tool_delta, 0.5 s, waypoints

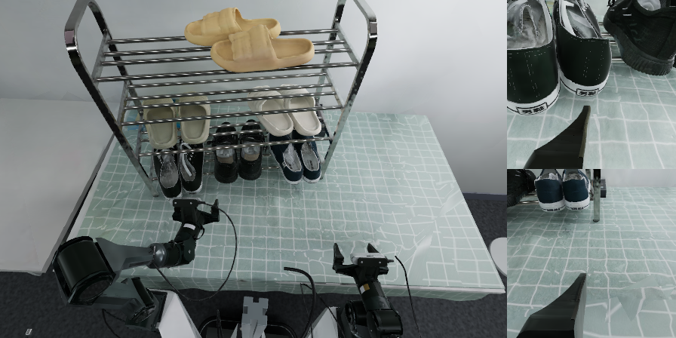R 318 788 269, 1 39 92, 100 0 -1, 95. L -147 800 418, 12 44 89, 99 -12 -7, 91. Camera 907, 2 82 57, 100 -3 0

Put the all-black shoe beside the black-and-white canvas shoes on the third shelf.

L568573554516516508499
